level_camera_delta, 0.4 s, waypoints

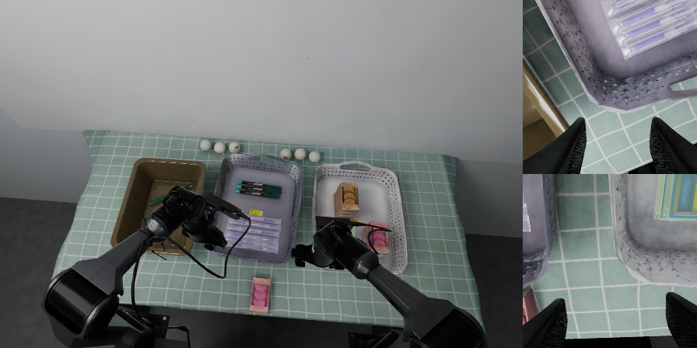R 158 867 220, -2 100 1, 100 2 -7, 71. L -131 855 276, 7 100 1, 86 -5 -51, 46. Camera 980, 1 87 49, 100 -2 0

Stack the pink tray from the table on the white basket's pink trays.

R363520433499505498501 L367495600512552495499
